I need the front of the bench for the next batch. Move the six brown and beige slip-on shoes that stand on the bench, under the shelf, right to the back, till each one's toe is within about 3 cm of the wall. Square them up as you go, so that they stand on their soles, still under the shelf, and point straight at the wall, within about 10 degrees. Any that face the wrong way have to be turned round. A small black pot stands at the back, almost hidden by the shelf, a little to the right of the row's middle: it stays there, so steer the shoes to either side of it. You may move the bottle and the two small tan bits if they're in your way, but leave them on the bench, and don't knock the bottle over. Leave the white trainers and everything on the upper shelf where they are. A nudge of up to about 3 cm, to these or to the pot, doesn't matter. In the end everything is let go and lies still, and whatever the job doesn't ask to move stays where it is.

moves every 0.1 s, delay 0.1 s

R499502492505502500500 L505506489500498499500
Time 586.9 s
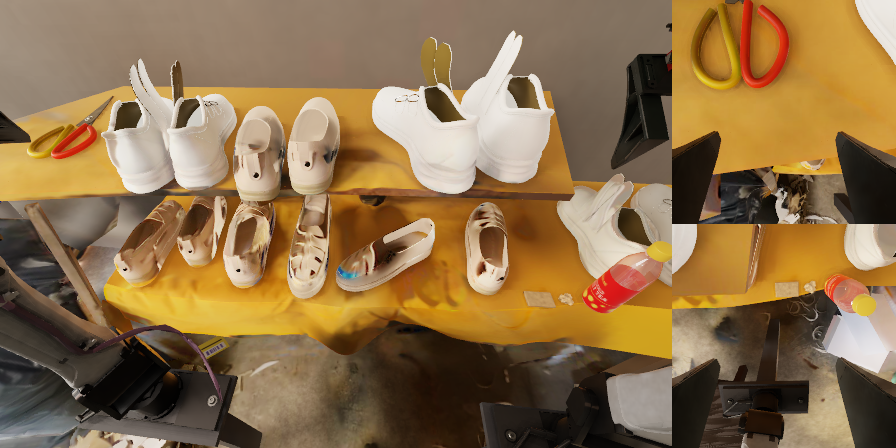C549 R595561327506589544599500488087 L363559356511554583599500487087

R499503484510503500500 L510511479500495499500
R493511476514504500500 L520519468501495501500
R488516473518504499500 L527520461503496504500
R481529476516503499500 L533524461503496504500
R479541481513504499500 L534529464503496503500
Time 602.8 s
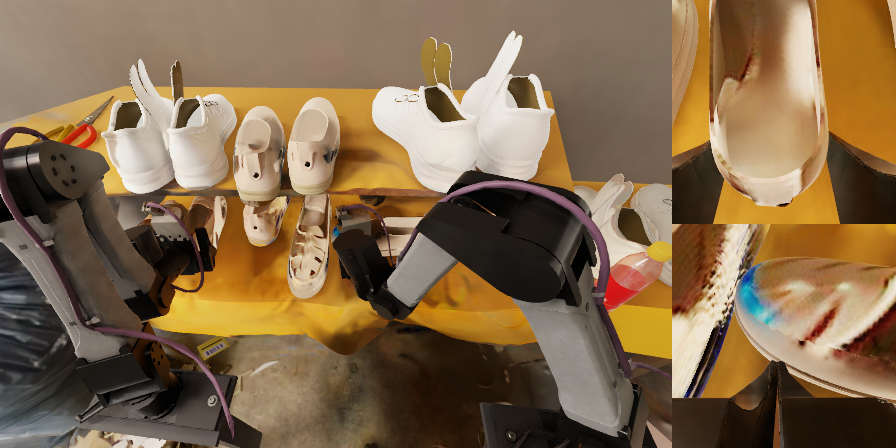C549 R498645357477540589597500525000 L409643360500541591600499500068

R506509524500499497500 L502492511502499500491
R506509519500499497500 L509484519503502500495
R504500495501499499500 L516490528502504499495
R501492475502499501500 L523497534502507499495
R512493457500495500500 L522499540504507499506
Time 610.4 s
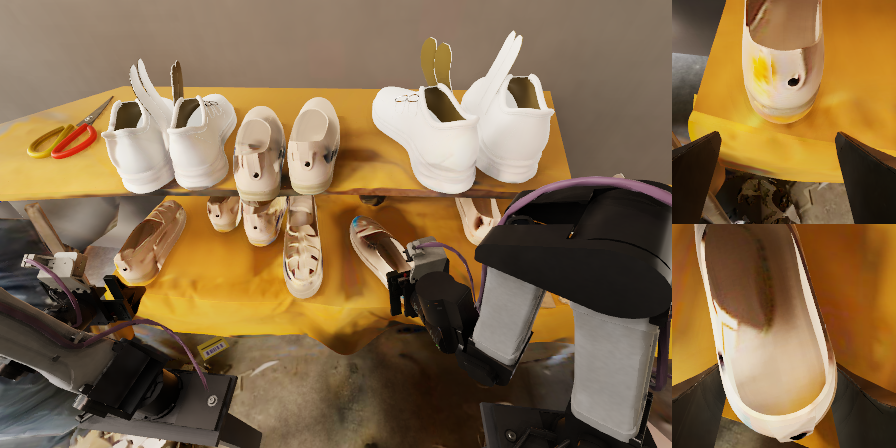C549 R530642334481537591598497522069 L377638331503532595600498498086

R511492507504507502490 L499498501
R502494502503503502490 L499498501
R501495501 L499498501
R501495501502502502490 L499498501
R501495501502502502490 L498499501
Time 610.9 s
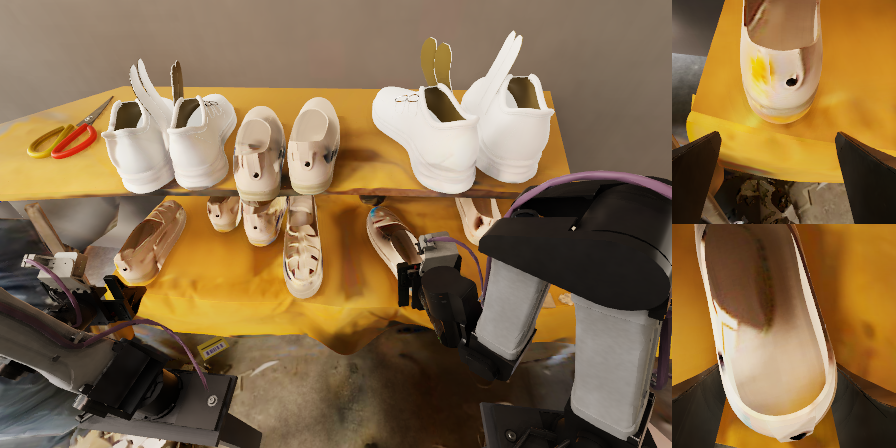C549 R535641337489536593599497513069 L377638331503532595600497497086

R501495501502501502490 L497499501
R501495501502501501490 L498499501
R501495501 L498499501
R501495501502502501490 L498499501
R501495501502501501490 L497499501
R500495501502501502490 L498499501
R500494501503501502490 L498499501
R500494501503501502490 L498499501
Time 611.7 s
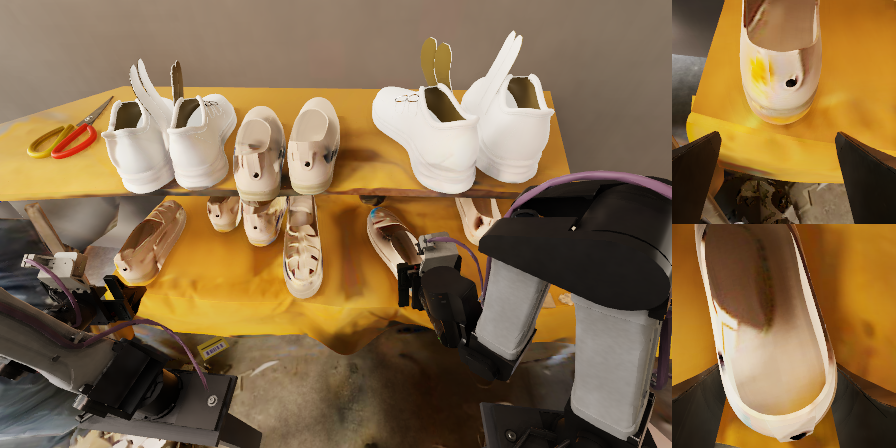C549 R535642337489536593599497513069 L377638332503531595600497497086

R500495501502501502490 L498499501
R501496500 L498499501
R501496501 L498499501
R501496501
R501495501502501502490
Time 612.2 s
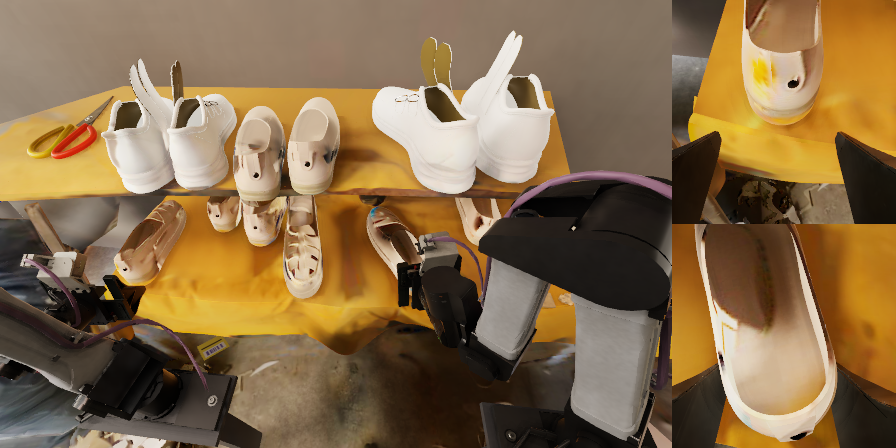C549 R535641337489536593599498513069 L377638332503531595600498497086

R501495501
R501495501
R505494496502506502490 L504506507499500498500
R510492492503510502490 L509511515497500497500
R516490502504517503490 L512517524496499493500
R520484516506524505490 L509521529495497491500
R525486531506529504490 L507522526495495489500
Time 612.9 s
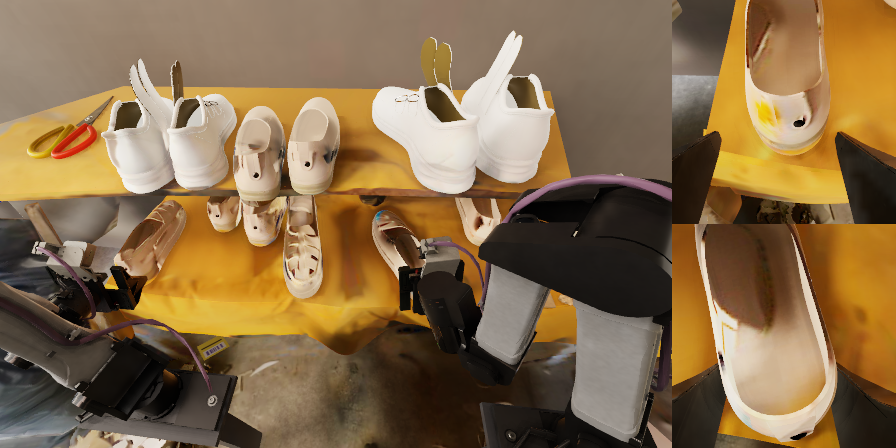C549 R537642335496537593600496506069 L376637340505528596599507492086

R528489539505531503490 L503520523495494490500
R527492545505528502490 L499516516496493491500
R523495547505524501490 L499515511496493493500
R515499548504516500490 L499511502496494494460
R510501548502510499490 L499507496497495495460
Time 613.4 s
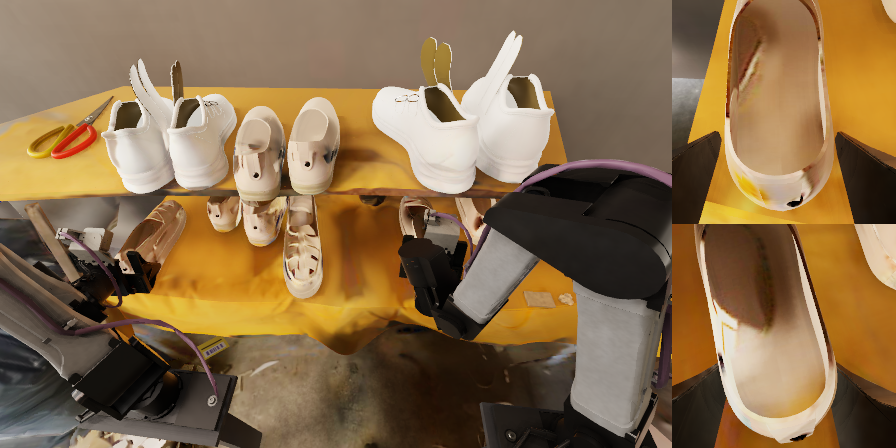C549 R544642350524536590597496475069 L377641349506529596600502494078

R508501546501506499490 L498505495497496497460
R506501543500504499490 L499505495497496497460
R504503537 L505498506500497498460
R503504533500501499490 L511490516502499498460
R503506526 L519495531501500497490
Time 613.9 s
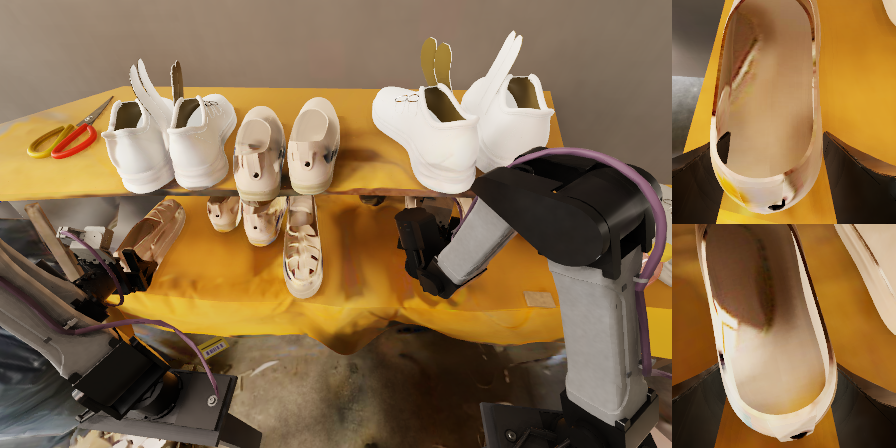C549 R547643367532535588594498467069 L378640351505528596600502495066

R503506522499501499490 L525503541499501494490
R503508516 L520507549498499495490
R503509512 L512510551496496495490
R500505506 L504507552497494497490
R498501503500499500490 L500505552498493498490
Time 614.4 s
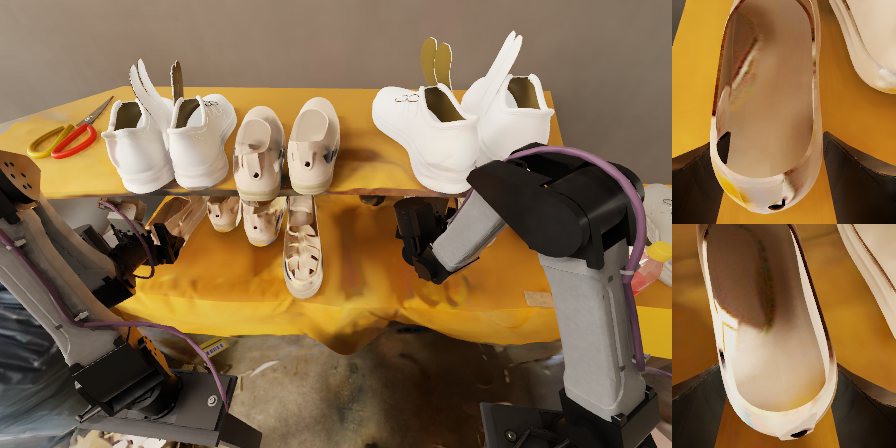C549 R547643373533535588594499466069 L388641367513529595599499487066

R498502502 L498506546497493498490
R498502502 L497508541497493498490
R499502502 L497510533497494499490
R499502502 L497512528497494499490
R499502502 L498514519496495499490
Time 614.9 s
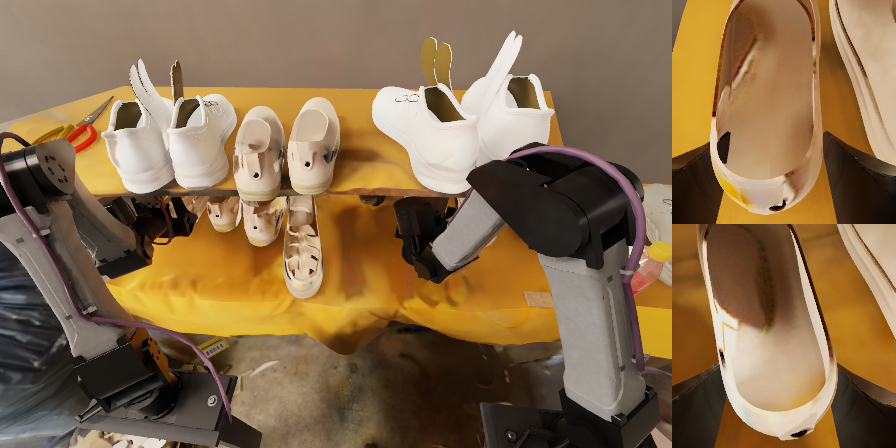C549 R546643374533535588594498465069 L390641388511530595599499489066

R499502502 L498516513495495499490
R500502502 L495511504496495499490
R500502502 L492506501497495499490
R499502502 L493506501497496499490
R499502502 L493506501497496499490
R499502502 L493506501497496499490
R498502502 L494506501497496499490
R498502502 L494506501497496499490
R499502502 L494505502498496500490
R499502502 L493505502498496500490
R499502502 L493506501498496499490
R498502502 L493506501498496499490
R498502502 L494506501497496499490
R499502502 L495506501497496499490
R499502502 L494506501498496499490
R498502502 L493505501498496500490
R498502502 L494506501497496499490
R500502500500500500519 L499506500497499499521
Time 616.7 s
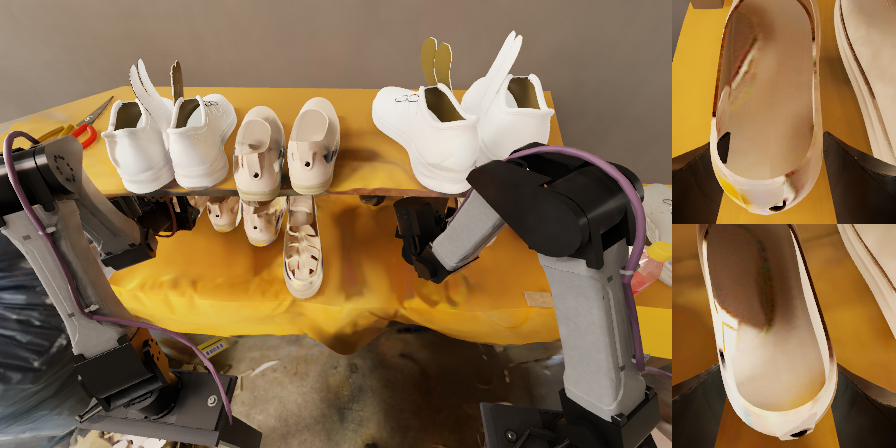C549 R546643374533535588594498465069 L390642392511530595599499489066

R502502498500501500519 L503507498497501500521
R501502499500500500516 L500505500498500500518
R501503500 L497499503
R494501485 L493495490501499502500
R487499470498500500500 L489491477502499503500
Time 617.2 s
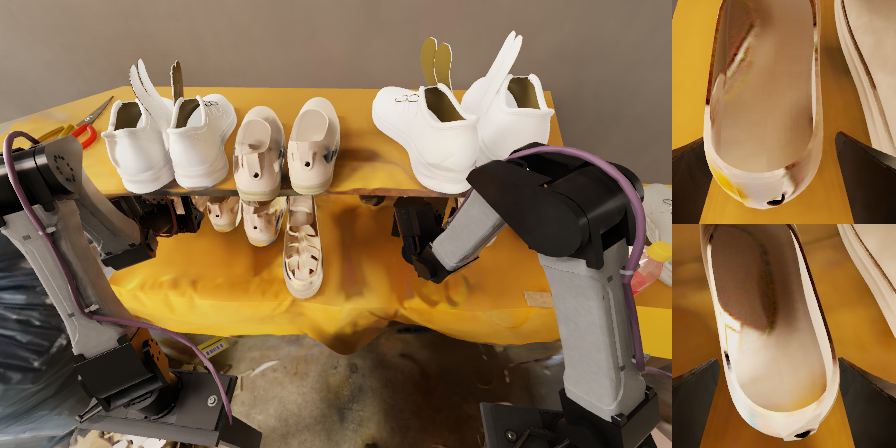C549 R546643374533534588594499465087 L390644391511533594599497489086

R481499452497500500500 L493492456500501503500
R475494444499499502500 L496494441498502503500
R467491447500498503500 L515497447497511502500
R463491451500497503500 L531500458497518502500
R454487459502495505500 L543500469498524502500
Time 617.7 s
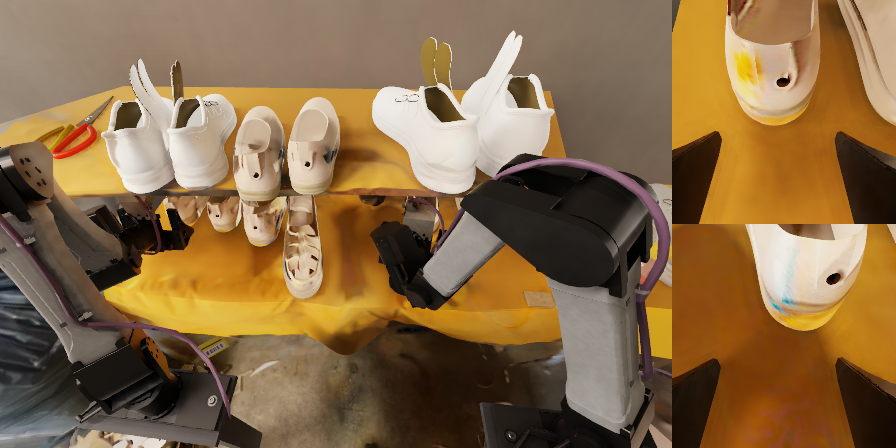C549 R535645355527540587596495473087 L390642375513536592599497487086

R449485463503494507500 L547498473499526502500
R448486464503494507500 L544496478501525503500
R446484465503494507500 L542495480502523503500
R446487464502493506500 L536496483503519503500
R448490463502493506500 L530497485503516502500
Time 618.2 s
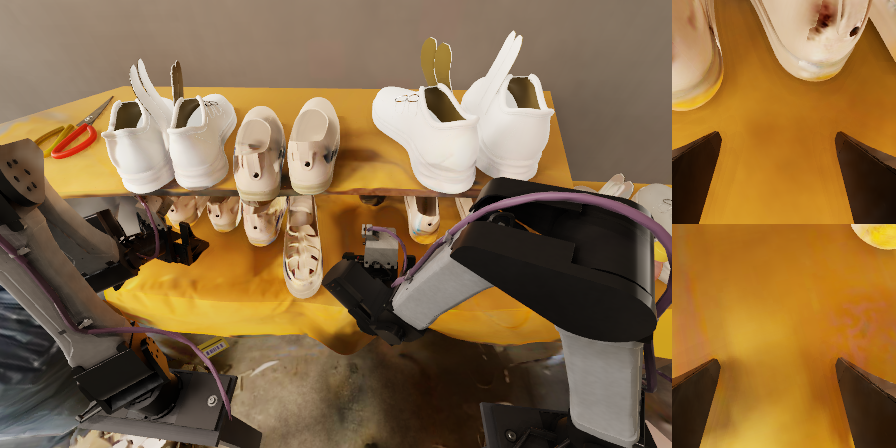C549 R513644337514545588599494488087 L404642367538540584592496460086

R449494463501493505500 L515501489501509502500
R451500462500493502500 L505503492500503501500
R448503469499493502500 L502502494
R447505475499494502500 L503502494
R451503484499495502500 L503502494
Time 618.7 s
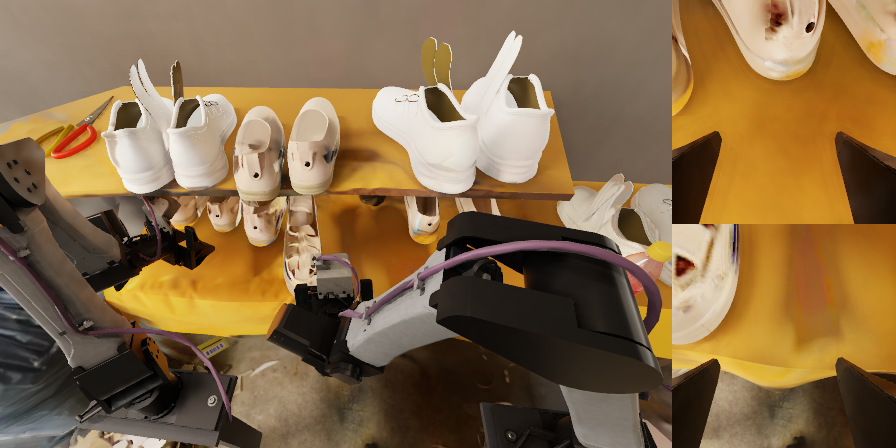C549 R490643322499547588600496503087 L407642365544539581588497453086

R456503488498495501500 L504502494
R468505492498496499500 L504502494
R477506494498497498500 L504502494
R491503499500500499500 L504502494
R500499504501501500500 L504502494
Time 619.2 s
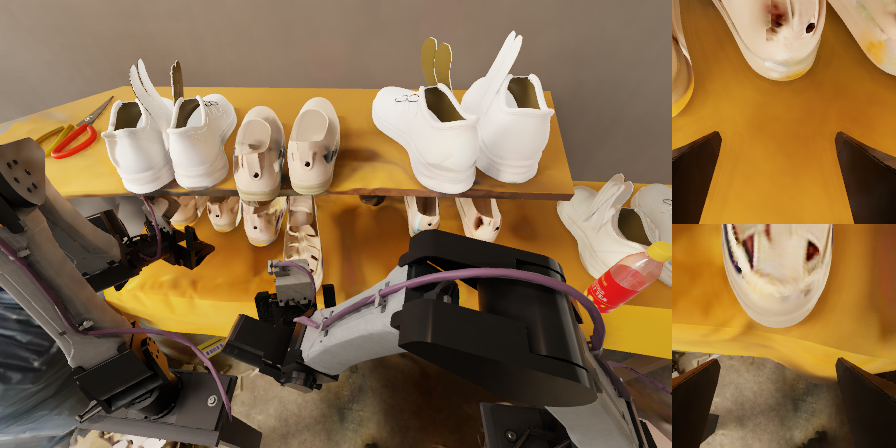C549 R474642319493549587600498509087 L407642365544539581588498453086

R503499503 L504502494
R504500502 L503502495
R504500501 L502500498
R504500502 L502500498
R504500502 L501500498
R504500501 L501500498
R504500501 L501500498
R504500501 L502500498
R504500501 L501500498
R504500501
R504500501
R504500501
R504500501
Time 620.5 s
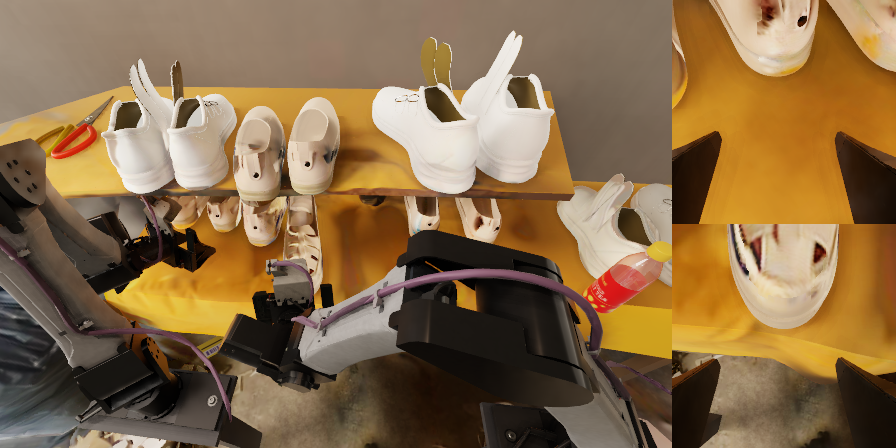C549 R473642319493549587600499509087 L408643364545540580588498452086

R507508511501501497500 L506498497501503500500
R510516522501501496500 L510497495501505500500
R510520532502501495500 L515496493501508500500
R511525536502499492500 L518495492502509500500
R507522531502498492500 L520496492502511501500
R502517525502496493500 L522497490502512500500
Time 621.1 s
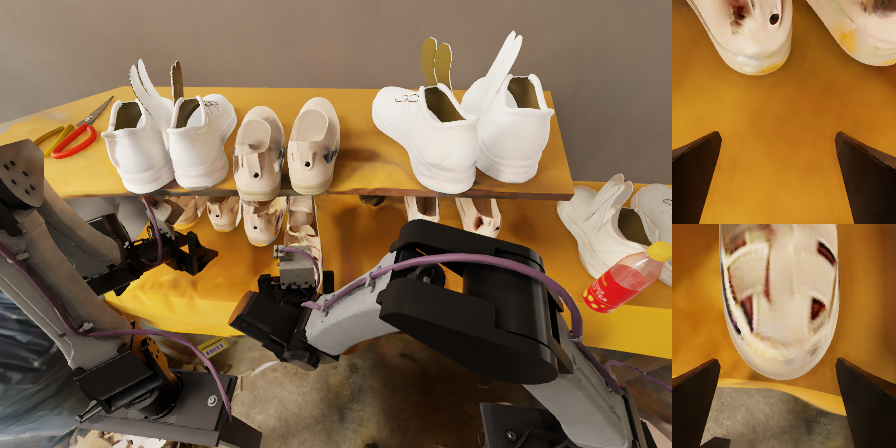C549 R473644330493544590600504506087 L412642361550539577585497447086

R500513518501496494500 L522497490502513500500
R499512513500496494500 L522497490503513500500
R498508504500497495460 L523496490503513501500
R498505497500497496460 L523496489503513501500
R498504496500498497460 L522496489503514501500
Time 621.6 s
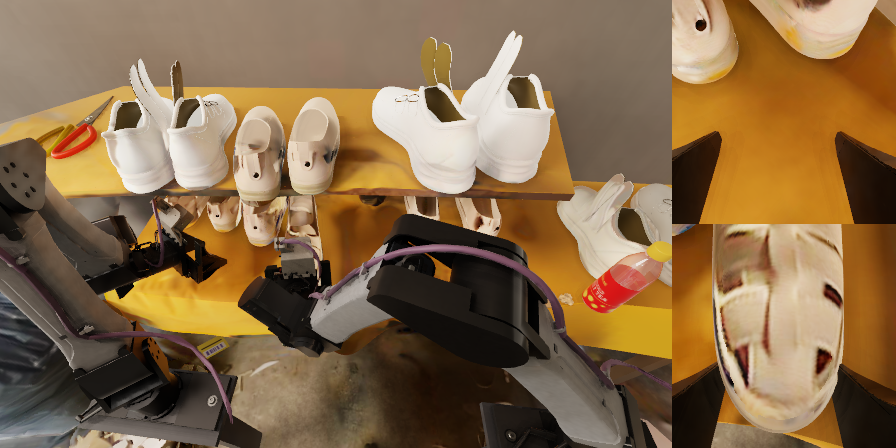C549 R473645337493541591600500508073 L420642357561539569576496435086

R500505498499499497460 L522496490504514500500
R509493501501497498460 L521494492505514500500
R518481503503494499490 L521492493505513500500
R534482501503488498490 L520492494506513501500
R544482501503483498490 L520491495506513501500
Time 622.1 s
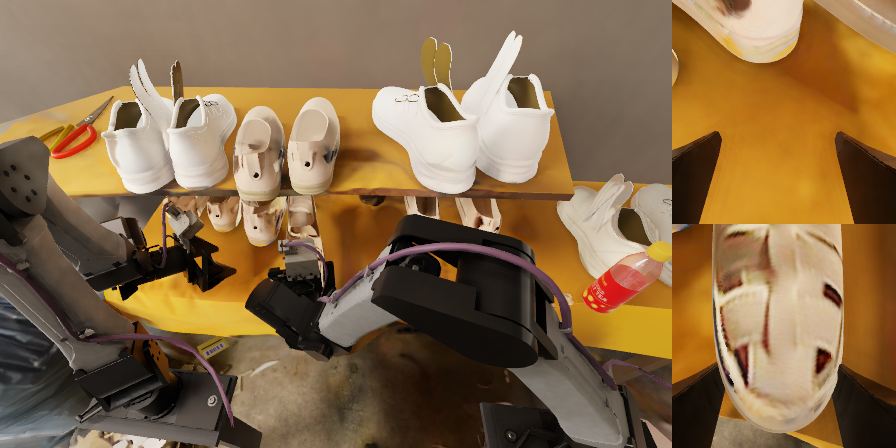C549 R476645336488540591599501513073 L428642351572538559565495424086

R545483502503479497490 L520492495506513501500
R538484501502475496490 L519491497506513501500
R529486498502471496490 L518490498506513500500
R524487496502469497490 L517489500507513500500
R520487494503468498490 L517489502508513500500
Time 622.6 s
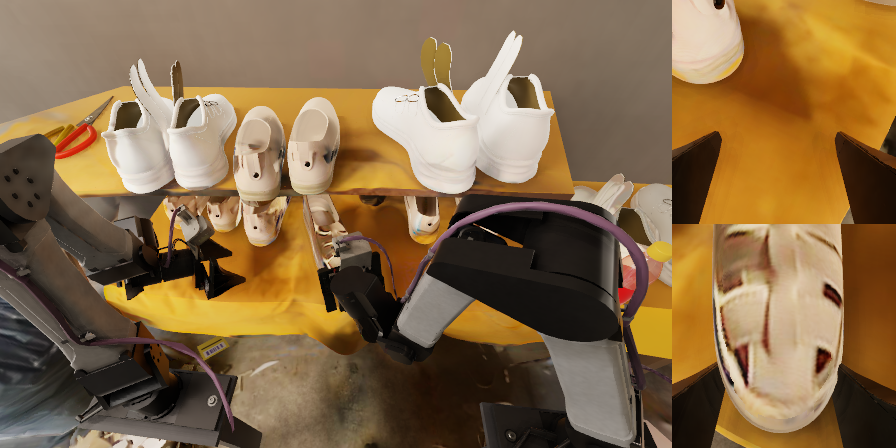C549 R497644337467539586594501535073 L436641345581536547552494415086

R517487492503467499490 L518489500508513500500
R513486491503466500490 L518490499507513500500
R511485490503465501490 L518490498507512500500
R508485488503464502490 L518490499508512500500
R506487484503463502490 L518490498506512499500
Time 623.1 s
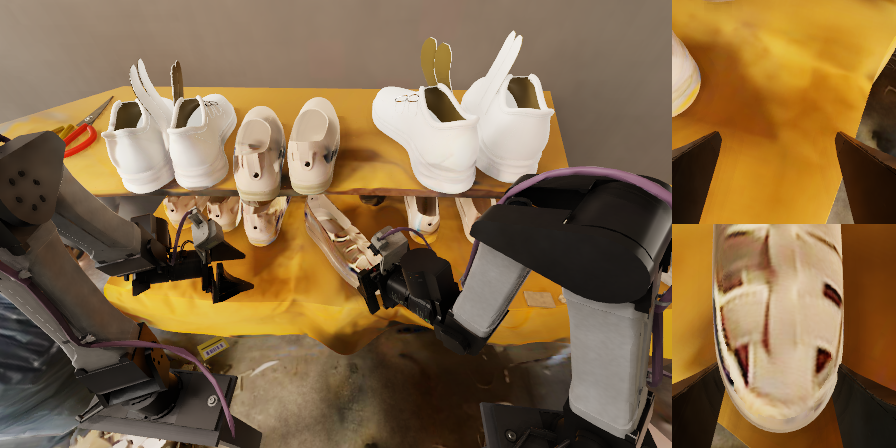C549 R512644337445543572579500561073 L444640341587534534538496407086

R502487481503462503490 L518491497505512499500
R500486480504461504490 L518490498506512499500
R499483481505461504490 L517491498506512499500
R499480483507460505490 L517491498506512498500
R499479484507460507490 L515492500506511498500
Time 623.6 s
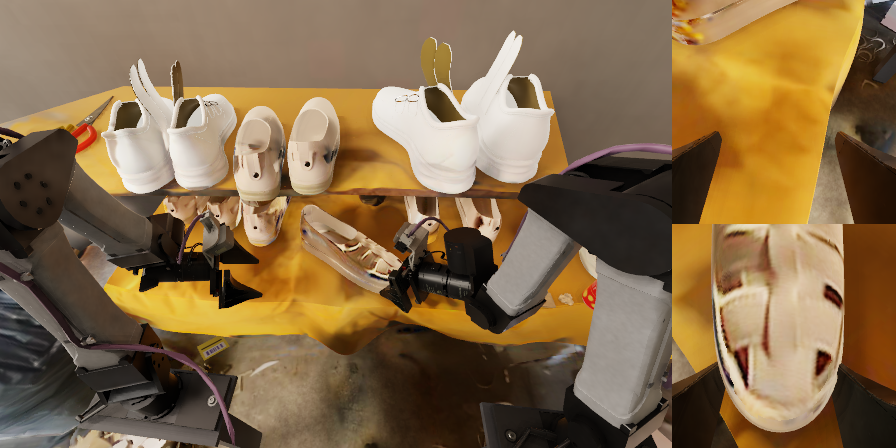C549 R521645336426546549556502583073 L451638336592533520523496403086

R499478483508460508490 L515494499505510498500
R497477484509463509490 L514496499504509498500
R496477486510466510490 L513497497502508498500
R495486489508471509490 L511497498501507498500
R495495489506476509490 L510498498500507498500
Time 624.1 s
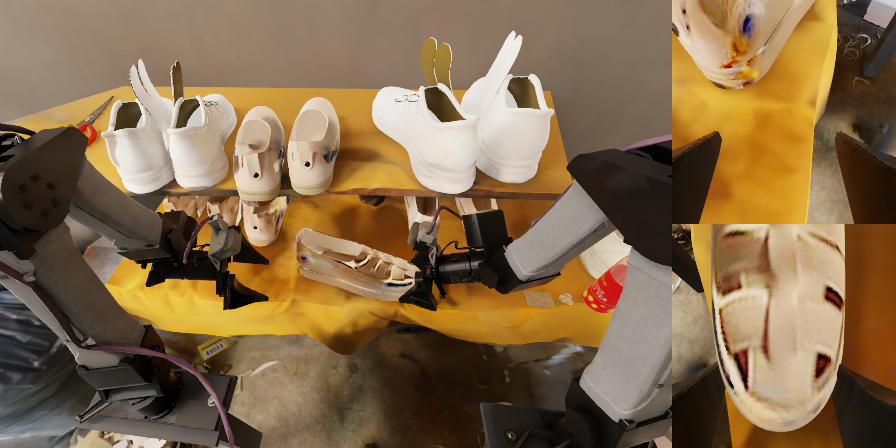C549 R527645332414547520526507596073 L456637333594531510511500401086

R494498492506480508490 L509499500500506498500
R493499494505484508490 L509499501501505498500
R494502495504488506490 L507499501500504498500
R496505494502491505490 L506499500499504498500
R494502494500493504490 L502500502499502499500
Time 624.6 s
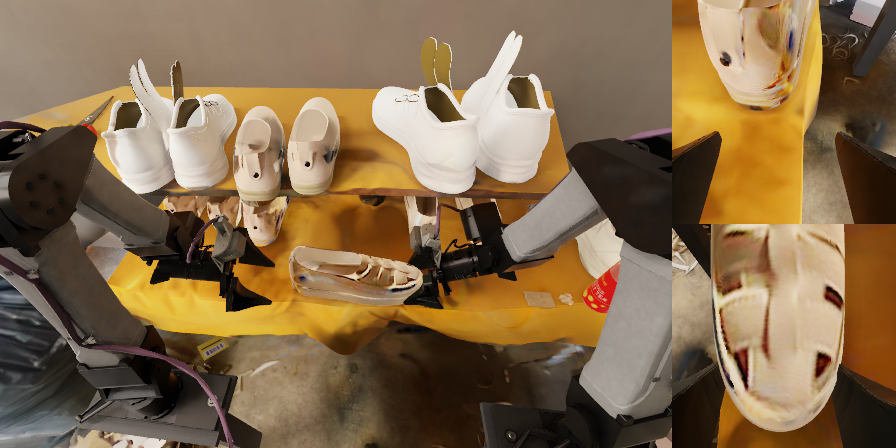C549 R527645332411544507508501600073 L459637331595531504505499400086

R493499494500496503490 L500501504500500500500
R494499495499497503490 L499501505
R494500495499497503490 L500501503
R494499495499497503490 L501501503
R494499495499497503490 L501501503
R494499495499497503490 L500501502
R494499495499497503490 L500501502
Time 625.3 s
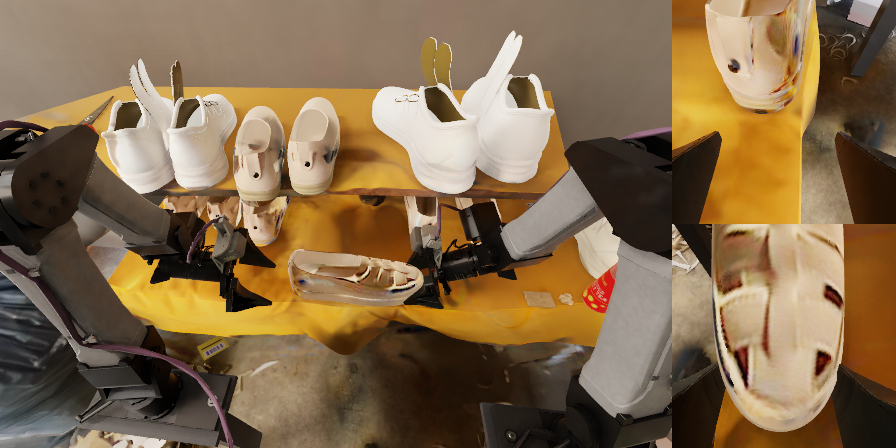C549 R527645332410544505506501600073 L459637330595530504504499400086

R494499495499497503490 L501501502
R494499495499497503490 L501501502
R495499495499497502490 L501501502
R495499495499498502490 L500501502
R495499495499498502490 L500501502
R496499495498498502490 L501501502
R497500495498499502490 L501501502
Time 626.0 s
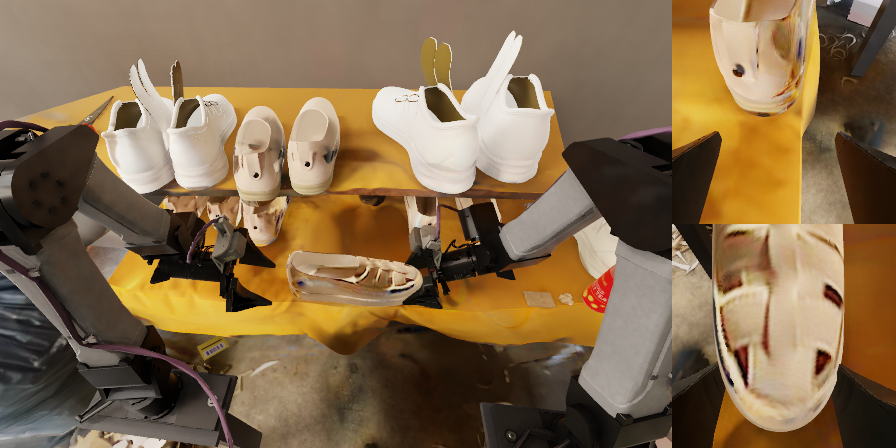C549 R526645332410543505505499600073 L459637330595530504504499400086

R497499496 L501501502
R498500495497499501490 L500501502
R498500495497499501490 L500501502
R498499495 L501501502
R498500495 L501501502
R498499496 L501501502
R498500495 L500501502
R498499496 L500501502
R498499495 L500501502
R501500500498501501515 L507503502498501501500
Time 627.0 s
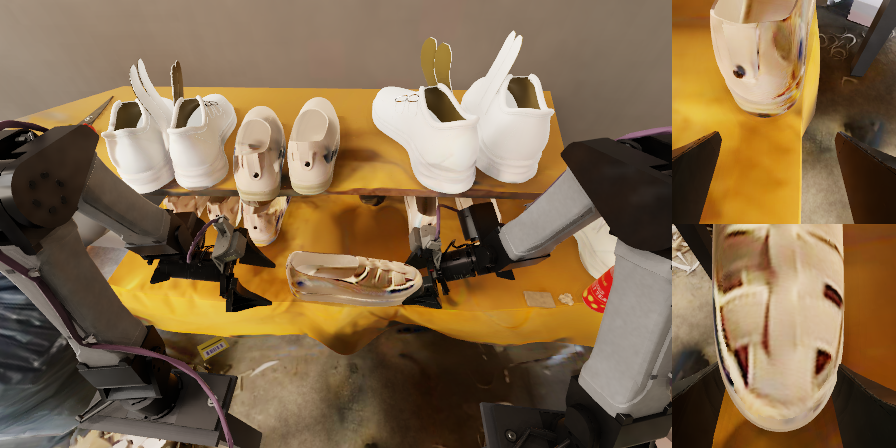C549 R526645332410542505505500600073 L459637330595530504504499400086

R503501504498503501515 L513505501498502502500
R501500501498502501513 L521510498494502503500
R501500498497501500500 L524515494488501503500
R511496501498501500500 L528516493485500503500
R522492505500502500500 L529518490483499504500
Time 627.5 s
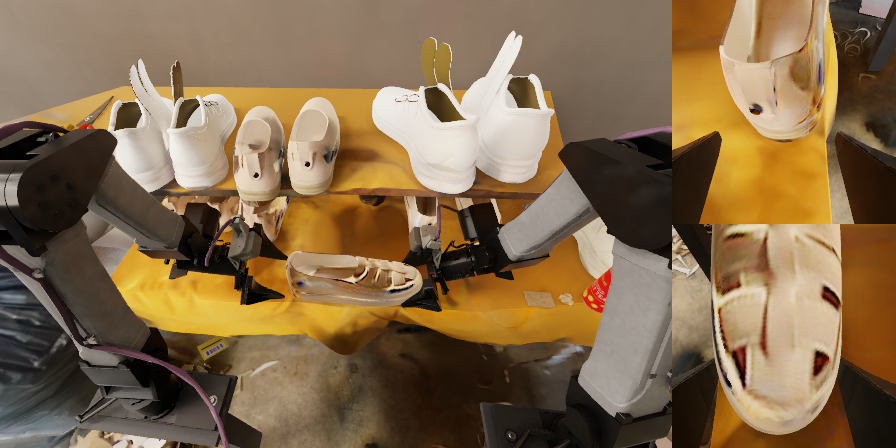C549 R525645332409541504504500600087 L466638335595531502499510401086

R537490505503503499500 L528518487483499504500
R550490505506505498500 L525518487484498505500
R543488484508503497500 L520517489485498505500
R530486465510500496500 L517515491487497505500
R518484453510498496500 L512512495490497504500
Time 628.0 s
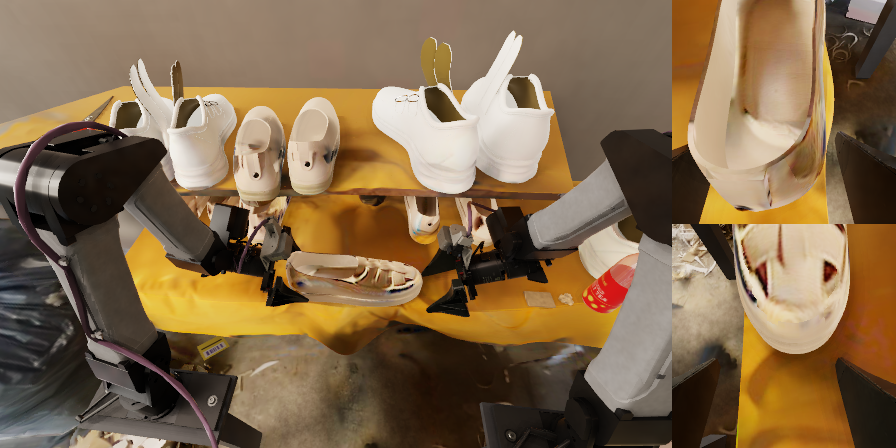C549 R538643326409541504509509599087 L479641334594533497495504400086

R512485452509497497500 L509510497492497503500
R510488460507498497500 L503506500494497502460
R509490465506498497500 L499502503497498501460
R508493473506499496500 L499502502497498501460
R507496479505500496500 L500502501497499501460
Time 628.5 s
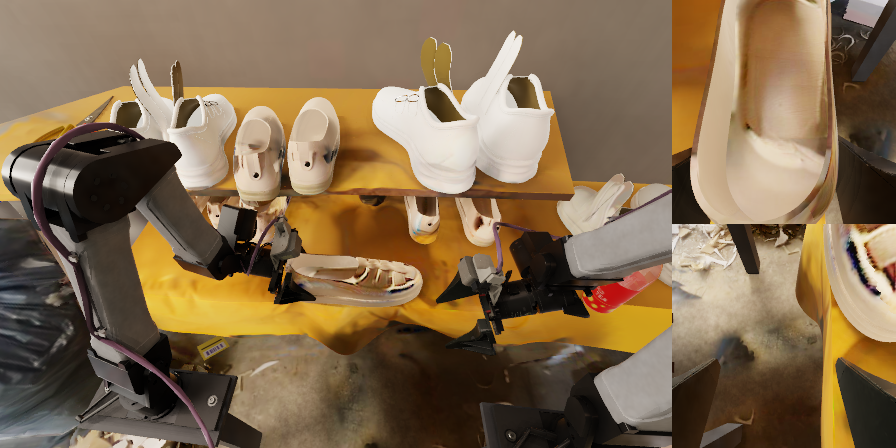C549 R541637307409542502504504600087 L481642334594534497496501400073

R505499488503500497500 L499493502498494500460
R504502493500500497500 L499484504499489499490
R504503496 L499491505496482500490
R504502496 L500499506493478500490
R505502497 L500506505489475501490
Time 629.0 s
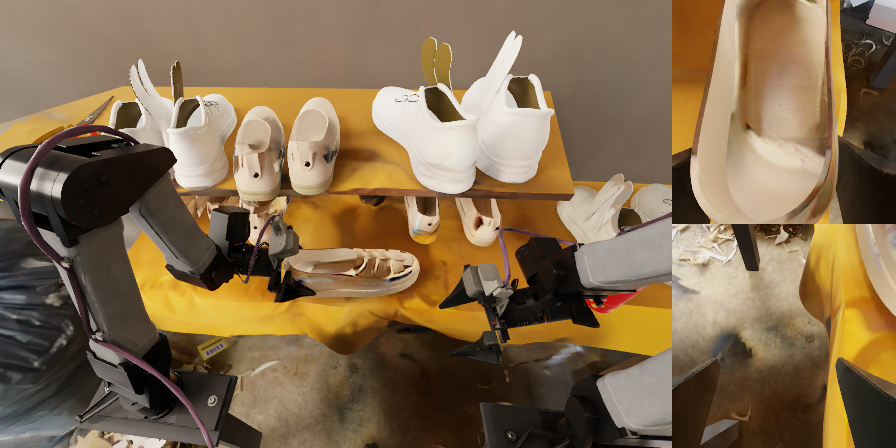C549 R541636304410543502503500600087 L481639336594532510508506401073

R505502497 L498511506487473501490
R505502498 L499509512489471501490
R504502498 L500508518491469501490
R504502497 L506505522493468500490
R505502498 L510502526496467499490
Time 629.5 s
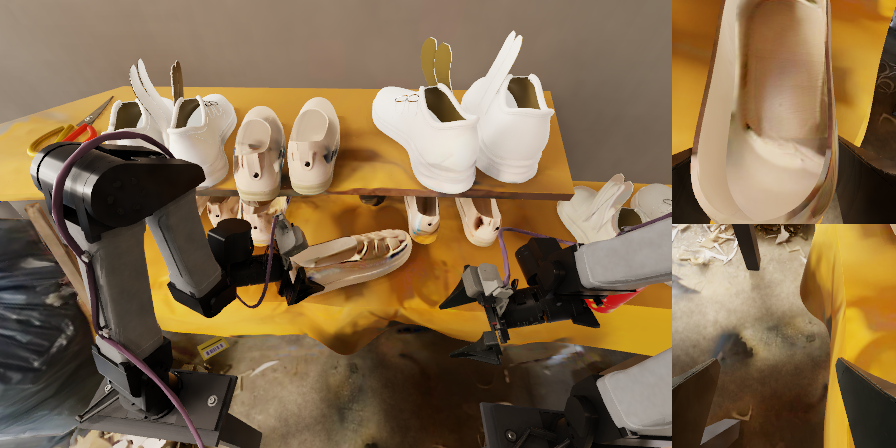C549 R541636304410543502503501600087 L483640339587534535537501407073

R505502497 L516500520498467499490
R505502498 L520498515499466498490
R504502498 L519496507500466498490
R504502497 L514497501501464498490
R505502498 L498493497502463498490
